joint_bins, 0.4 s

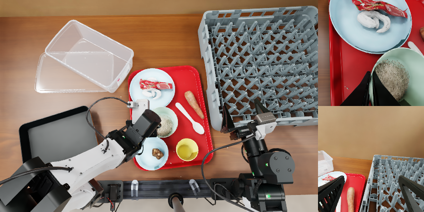R joints 0 0 2 -1 -10 -1, 240 -219 222, 98 18 1, 18 -98 2, 94. L joints -44 82 27 -2 -16 -43, 246 67 48, 55 -18 -81, -2 -98 21, 6. Camera 65 29 789, 30 -1 -95, -2 -100 0

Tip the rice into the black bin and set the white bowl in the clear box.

128 128 128 128 128 128 255 168 93 169 53 146 183 0
